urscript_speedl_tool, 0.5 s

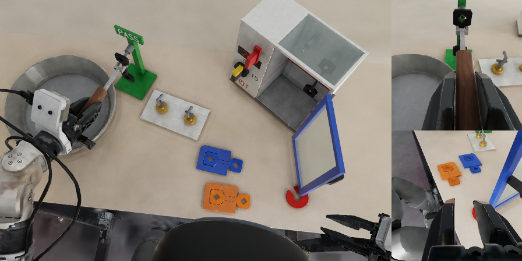R 226 579 47, -81 42 41, 46 1 89, 20. L -193 566 265, 43 38 82, 89 -1 -46, 18. Camera 681, 0 94 35, 100 0 0

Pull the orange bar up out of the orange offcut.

speedl(in_tool([0.000, 0.000, 0.000, 0.00, 0.00, 0.00]), a=5) # right
rq_move(196) # right
speedl(in_tool([0.002, 0.003, 0.003, 0.03, 0.00, -0.03]), a=5) # left
rq_move(255) # left
